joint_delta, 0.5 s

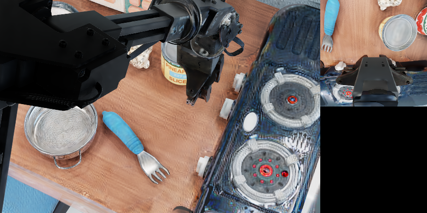R joints -9 28 11 4 48 -105, 363 -61 64, 5 0 -100, 100 4 5, 23. Camera 22 -177 666, 41 22 -88, 47 -88 0

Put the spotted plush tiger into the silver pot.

R639463541475414719529
